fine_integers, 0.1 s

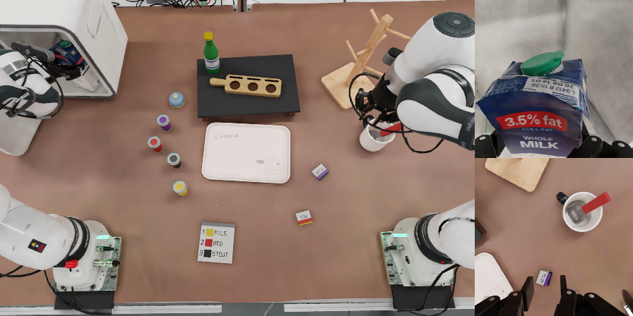R 308 -335 263, 0 0 -100, -49 -87 0, 36. L 595 606 160, 75 -30 -59, -37 -93 0, 77. Camera -96 26 1037, 35 1 -94, -1 -100 -2
30825,-33519,26317,-30363,8007,-11,3555,59538,60590,15986,26114,-4943,13295,7698

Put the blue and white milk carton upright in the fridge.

30837,-33532,26320,-30365,8015,-21,3559,59243,60593,15997,26105,-4939,13300,8750
